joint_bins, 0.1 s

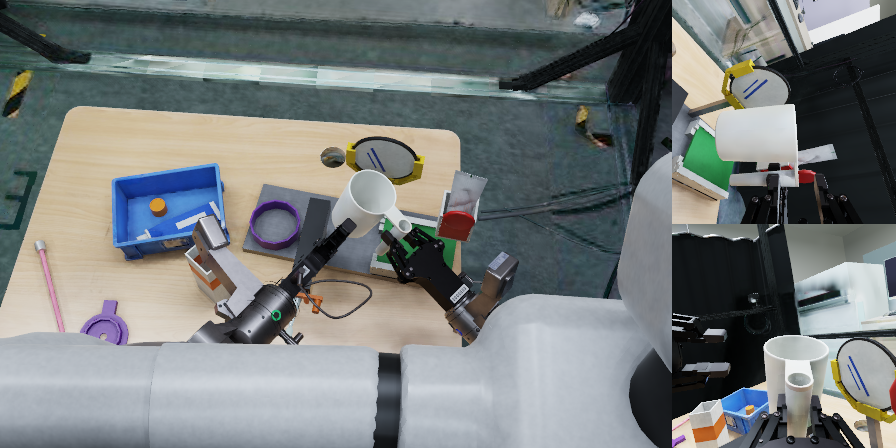R joints 12 6 -69 -60 23 -47 -7, 361 180 199, 63 73 25, 77 -60 -20, 20. L joints -56 95 123 -122 -132 -24 -39, 321 255 258, 84 -52 -18, -1 -35 94, 32. Camera -147 225 1115, 49 4 -87, 8 -100 0

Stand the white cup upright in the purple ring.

128 128 128 128 100 134 108 0 128 128 128 127 127 126 129 114
